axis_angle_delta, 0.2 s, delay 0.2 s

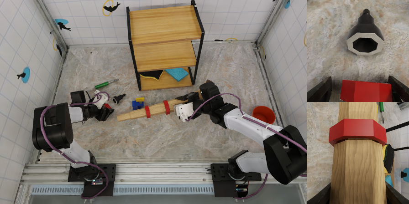R 273 -78 125, 43 69 -58, 68 17 71, 54. L 324 274 15, 55 -45 -70, -65 -76 -3, 66. Camera -179 5 951, 49 3 -87, 0 -100 -4

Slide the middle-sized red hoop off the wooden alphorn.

right position: 0.1 -0.2 -0.1; rotation: -0.93 0.06 -0.35 0.2; gripper: 4.1
left position: -2.9 0.6 3.4; rotation: -0.52 0.63 -0.57 3.3; gripper: 6.7
